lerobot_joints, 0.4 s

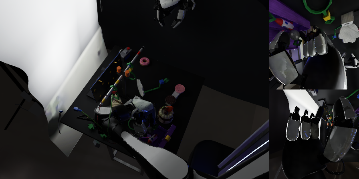R joints 16 -29 59 10 -38 -80, 429 -293 200, -12 56 -82, -98 -21 0, 30, tips 36 99 71, 38 44 76, 22 74 7, 37 72 -7, 50 71 -23. L joints 22 -80 101 113 -80 -36, 341 132 48, -75 20 -63, -5 -97 -26, 28, tips 25 -97 78, 24 -43 79, 19 -76 9, 34 -74 0, 49 -77 -18. Camera 273 443 832, 21 -50 -84, -92 -40 0
{"right_j1.pos": 15.7, "right_j2.pos": -28.9, "right_j3.pos": 58.7, "right_j4.pos": 9.9, "right_j5.pos": -38.1, "right_j6.pos": -79.7, "right_grip.pos": 32, "right_thumb_x.pos": 35.6, "right_thumb_y.pos": 98.8, "right_thumb_z.pos": 70.9, "right_index_x.pos": 37.9, "right_index_y.pos": 43.9, "right_index_z.pos": 76.1, "right_middle_x.pos": 21.9, "right_middle_y.pos": 74.3, "right_middle_z.pos": 6.7, "right_ring_x.pos": 37.4, "right_ring_y.pos": 72.2, "right_ring_z.pos": -6.6, "right_little_x.pos": 49.5, "right_little_y.pos": 71.5, "right_little_z.pos": -22.5, "left_j1.pos": 22.1, "left_j2.pos": -80.1, "left_j3.pos": 101.2, "left_j4.pos": 113.2, "left_j5.pos": -80.4, "left_j6.pos": -36.4, "left_grip.pos": 30, "left_thumb_x.pos": 24.5, "left_thumb_y.pos": -97.3, "left_thumb_z.pos": 77.7, "left_index_x.pos": 24.4, "left_index_y.pos": -42.5, "left_index_z.pos": 79.4, "left_middle_x.pos": 19.0, "left_middle_y.pos": -75.8, "left_middle_z.pos": 9.0, "left_ring_x.pos": 34.4, "left_ring_y.pos": -74.3, "left_ring_z.pos": 0.2, "left_little_x.pos": 48.8, "left_little_y.pos": -77.3, "left_little_z.pos": -18.3}

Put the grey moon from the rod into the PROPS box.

{"right_j1.pos": 15.7, "right_j2.pos": -28.9, "right_j3.pos": 58.7, "right_j4.pos": 9.9, "right_j5.pos": -38.1, "right_j6.pos": -79.7, "right_grip.pos": 38, "right_thumb_x.pos": 35.6, "right_thumb_y.pos": 98.5, "right_thumb_z.pos": 70.8, "right_index_x.pos": 37.9, "right_index_y.pos": 44.7, "right_index_z.pos": 75.8, "right_middle_x.pos": 21.9, "right_middle_y.pos": 74.3, "right_middle_z.pos": 6.7, "right_ring_x.pos": 37.4, "right_ring_y.pos": 72.2, "right_ring_z.pos": -6.6, "right_little_x.pos": 49.5, "right_little_y.pos": 71.5, "right_little_z.pos": -22.5, "left_j1.pos": 24.4, "left_j2.pos": -81.1, "left_j3.pos": 102.6, "left_j4.pos": 111.9, "left_j5.pos": -79.6, "left_j6.pos": -34.5, "left_grip.pos": 0, "left_thumb_x.pos": 24.6, "left_thumb_y.pos": -97.3, "left_thumb_z.pos": 77.7, "left_index_x.pos": 24.4, "left_index_y.pos": -42.5, "left_index_z.pos": 79.4, "left_middle_x.pos": 19.0, "left_middle_y.pos": -75.8, "left_middle_z.pos": 9.0, "left_ring_x.pos": 34.4, "left_ring_y.pos": -74.3, "left_ring_z.pos": 0.2, "left_little_x.pos": 48.8, "left_little_y.pos": -77.3, "left_little_z.pos": -18.3}
